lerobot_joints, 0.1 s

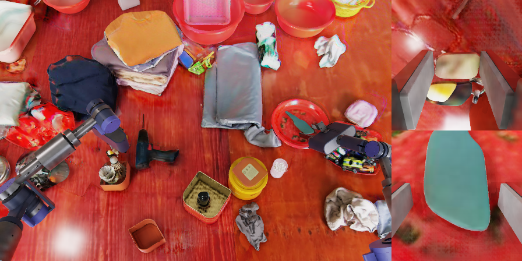R joints 105 -46 -93 -69 75 50 -43, 632 -489 24, 60 40 -69, 55 -83 0, 63. L joints 40 71 -42 -70 -47 97 -14, 565 284 46, 0 0 -100, -60 -80 0, 33. Camera -20 -24 1284, 47 0 -88, -3 -100 -1
{"right_j1.pos": 105.3, "right_j2.pos": -45.9, "right_j3.pos": -92.7, "right_j4.pos": -68.6, "right_j5.pos": 74.8, "right_j6.pos": 49.6, "right_j7.pos": -42.9, "right_grip.pos": 69, "left_j1.pos": 39.7, "left_j2.pos": 71.2, "left_j3.pos": -42.1, "left_j4.pos": -70.4, "left_j5.pos": -47.3, "left_j6.pos": 96.8, "left_j7.pos": -13.5, "left_grip.pos": 37}

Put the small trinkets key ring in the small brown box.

{"right_j1.pos": 105.3, "right_j2.pos": -45.9, "right_j3.pos": -92.7, "right_j4.pos": -68.6, "right_j5.pos": 74.8, "right_j6.pos": 49.6, "right_j7.pos": -42.9, "right_grip.pos": 70, "left_j1.pos": 38.0, "left_j2.pos": 70.6, "left_j3.pos": -43.1, "left_j4.pos": -73.0, "left_j5.pos": -48.4, "left_j6.pos": 100.2, "left_j7.pos": -14.7, "left_grip.pos": 31}
